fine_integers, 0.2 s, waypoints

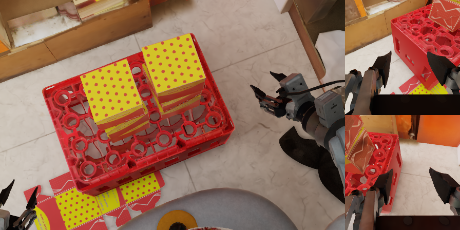R 357 -314 327, 76 20 -62, 22 -97 -5, 56. L 329 293 305, 71 -48 -52, -57 -82 -2, 55. Camera 145 -1 1365, 20 -8 -98, -36 -93 0
35715,-31405,32681,-26905,-2611,-13022,5591,32858,29317,30537,24031,-7675,13637,5454

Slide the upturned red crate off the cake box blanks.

37622,-30825,30080,-26903,-2373,-12779,4187,33892,28759,26854,23420,-8558,13449,4228
